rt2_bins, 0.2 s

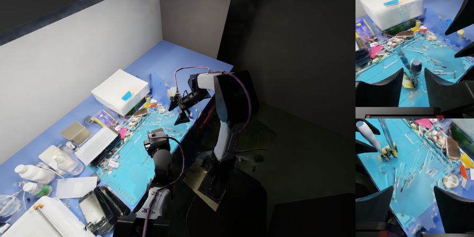R 307 -333 85, 54 70 -47, 79 -61 0, 86. L 302 -188 94, 77 -62 -14, -63 -78 -1, 44. Camera 56 9 703, 30 -46 -83, -84 -54 0

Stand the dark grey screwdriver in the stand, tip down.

0 128 128 128 128 128 128 1 127 129 129 127 128 127 126
